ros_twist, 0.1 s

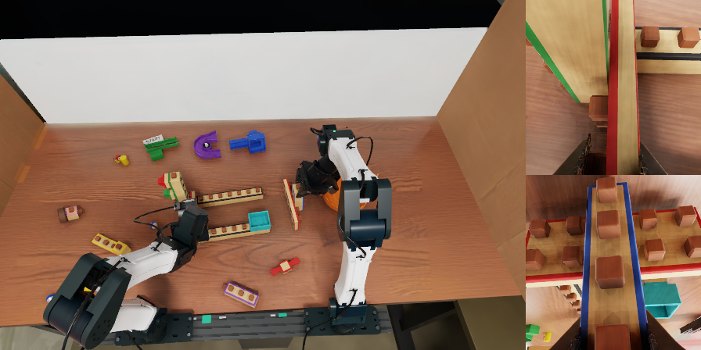R 358 -163 124, -6 49 -87, -99 -14 -1, 31. L 296 170 52, 72 8 -69, 12 -99 1, 27. Camera -150 -30 964, 56 -2 -83, -4 -100 0

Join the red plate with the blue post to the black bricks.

right_twist: {linear: {x: -0.004, y: 0.032, z: -0.024}, angular: {x: 0.08, y: 0.16, z: -0.01}}
right_gripper: {position: 0.000}
left_twist: {linear: {x: 0.000, y: 0.000, z: 0.000}, angular: {x: 0.00, y: 0.00, z: 0.00}}
left_gripper: {position: 0.000}
